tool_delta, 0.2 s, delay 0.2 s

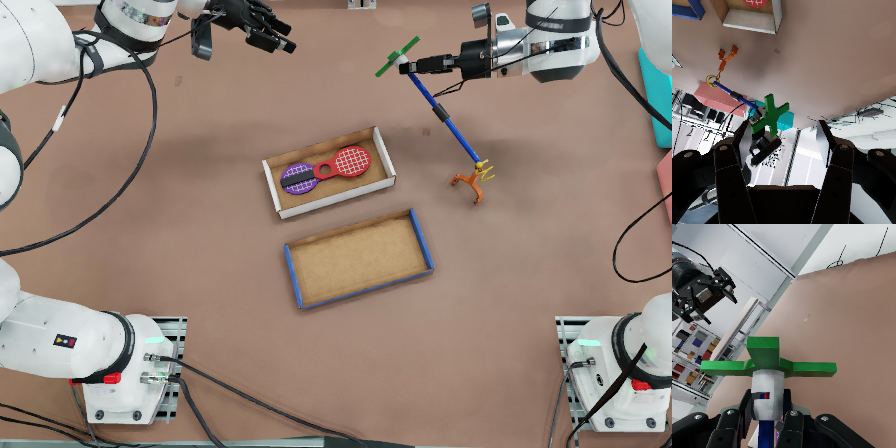R 115 803 626, -96 27 9, 27 78 56, 29. L -127 727 648, 77 64 -1, -21 27 94, 62. Camera 1036, -4 94 33, 100 4 0

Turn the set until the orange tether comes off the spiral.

R504472496492500458472 L500500500500500500501
